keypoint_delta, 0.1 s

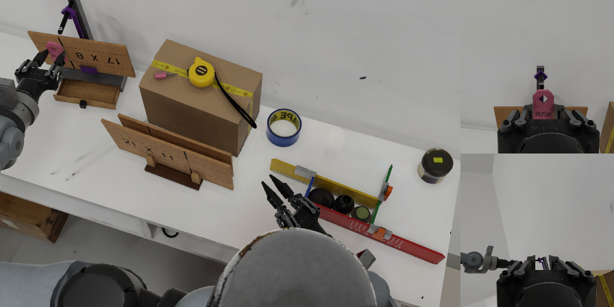R 79 1022 443, -63 -33 70, 65 26 71, 23. L -397 1029 768, 18 30 94, 98 0 -18, 36. Camera 1300, 0 90 44, 100 0 0

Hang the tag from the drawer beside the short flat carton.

R500500500497499497503501503 L500500508465500507535500493
